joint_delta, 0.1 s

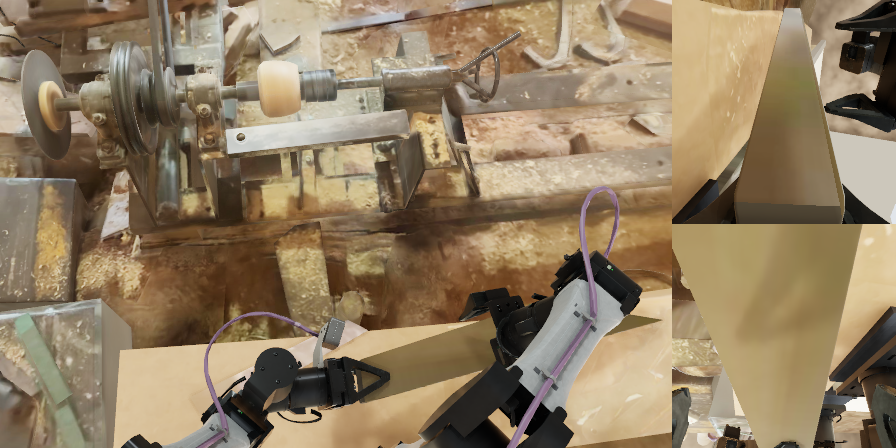R joints -50 106 84 -93 -14 26, 187 -303 161, -8 47 -88, -98 -19 -1, 89. L joints -42 84 11 53 42 -78, 153 -147 140, 6 -97 -24, 3 -24 97, 30. Camera 80 -78 1011, 36 -3 -93, -7 -100 0

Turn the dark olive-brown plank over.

R499514493553517496501 L499502502500494503470
